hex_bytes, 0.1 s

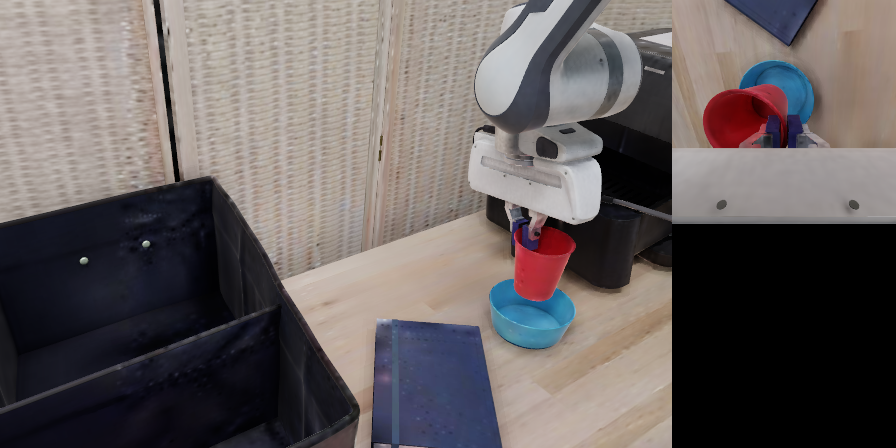R 263 417 698, 8 98 -16, -47 18 87, 6. Camera 551, 1 50 87, 100 -2 0

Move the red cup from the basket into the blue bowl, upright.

7F88138587FB7F8800FFF
